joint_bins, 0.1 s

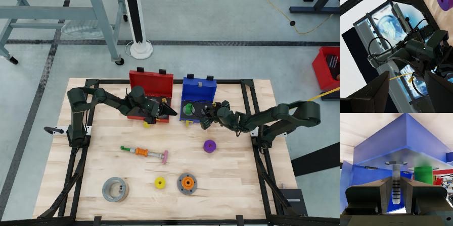R joints -16 81 14 31 29 19, 169 -188 59, 67 55 -51, -64 77 0, 12. L joints 26 114 48 66 47 120, 93 -17 169, -35 -94 0, 47 -18 -87, 37. Camera -304 10 1007, 43 -1 -90, 0 -100 1

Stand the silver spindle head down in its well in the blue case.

128 129 128 130 128 128 0 128 128 128 128 128 128 121
